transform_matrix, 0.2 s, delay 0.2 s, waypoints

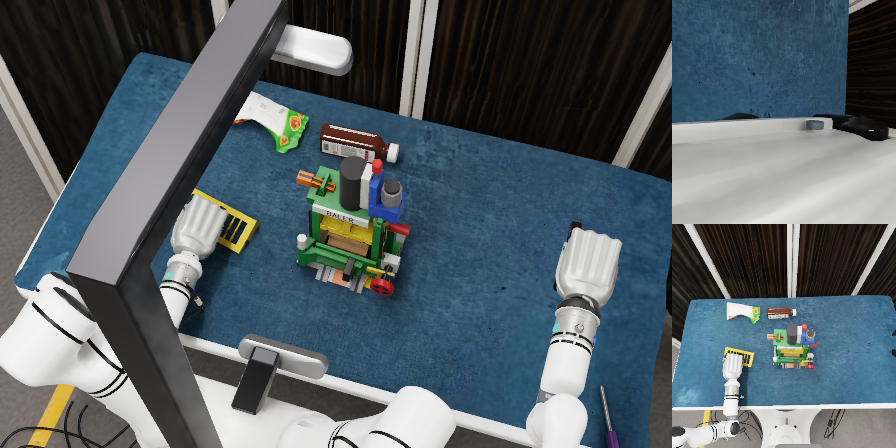R 425 -386 281, 45 31 -84, 88 1 48, 47, tips -14 70 142, -26 132 141, -27 81 80, -45 84 77, -63 89 72. L 422 258 21, 39 19 -90, 91 -21 36, 20, tips 11 81 138, 24 120 137, 30 85 81, 49 88 78, 67 93 74. Camera -295 -242 1502, 47 16 -87, 31 -95 0
right matrix: -0.154 0.879 0.451 0.425 0.952 0.010 0.306 -0.386 0.264 0.476 -0.839 0.281; gripper: 0.047; thumb: -0.014 0.070 0.142; index: -0.026 0.132 0.141; middle: -0.027 0.081 0.080; ring: -0.045 0.084 0.077; little: -0.063 0.089 0.072
left matrix: 0.120 0.911 0.394 0.422 0.960 -0.207 0.186 0.258 0.251 0.356 -0.900 0.021; gripper: 0.020; thumb: 0.011 0.081 0.138; index: 0.024 0.120 0.137; middle: 0.030 0.085 0.081; ring: 0.049 0.088 0.078; little: 0.067 0.093 0.074

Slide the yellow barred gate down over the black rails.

right matrix: -0.149 0.879 0.453 0.426 0.953 0.004 0.304 -0.386 0.266 0.477 -0.838 0.281; gripper: 0.053; thumb: -0.014 0.071 0.142; index: -0.026 0.131 0.141
left matrix: 0.127 0.922 0.364 0.425 0.984 -0.164 0.072 0.252 0.126 0.349 -0.928 0.070; gripper: 0.000
